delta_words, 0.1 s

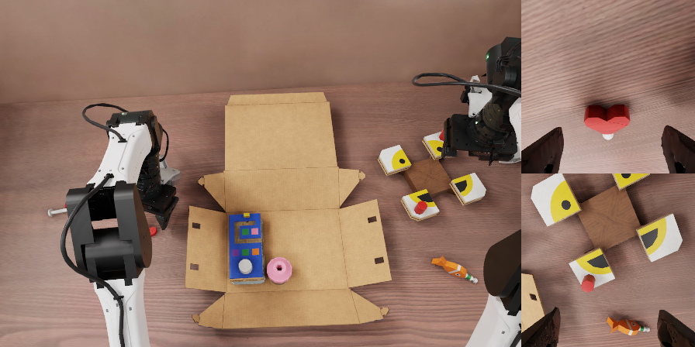R 365 684 421, 3 99 15, 99 -1 -13, 59. L -253 865 367, -11 92 -36, 95 -1 -32, 65. Camera 898, -1 87 49, 100 1 0

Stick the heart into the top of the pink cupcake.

R right 2 away 2 tipaway 0 open 1 L left 6 down 5 near 9 tipaway 2 ccw 2 open 1
